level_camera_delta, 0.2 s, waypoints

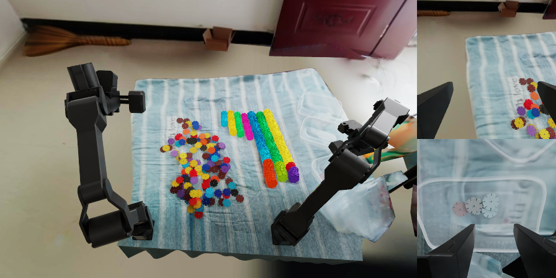R 495 753 421, -2 100 -3, 96 3 27, 38. L -272 562 525, 5 63 78, 100 -1 -5, 86. Camera 862, 0 83 55, 100 0 0

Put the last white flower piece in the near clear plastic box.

done
